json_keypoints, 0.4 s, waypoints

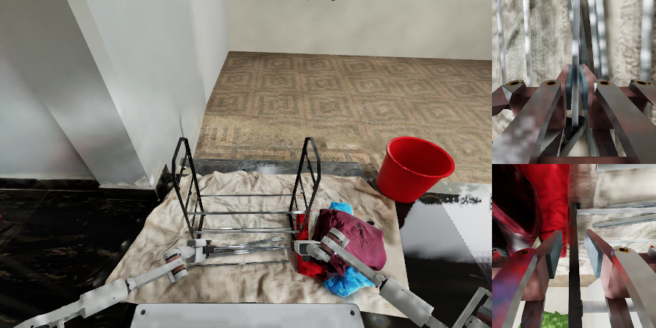R 579 -221 108, 53 0 -85, 0 100 -1, 28. L 589 153 37, 46 -31 -83, -88 -2 -48, 8. Base. Camera 113 1 1051, 71 0 -71, 0 -100 0
{"right": {"points": [515.1, -220.7, 209.8, 579.2, -245.3, 108.5, 579.1, -197.3, 108.2]}, "left": {"points": [533.7, 189.8, 136.4, 577.0, 152.5, 30.0, 601.6, 153.0, 43.6]}, "base": [0.0, 0.0, 0.000]}

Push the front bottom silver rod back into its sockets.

{"right": {"points": [521.3, -219.1, 203.0, 585.8, -241.8, 101.9, 585.5, -197.7, 101.5]}, "left": {"points": [533.7, 189.8, 136.5, 578.6, 152.4, 30.9, 600.1, 152.9, 42.8]}}
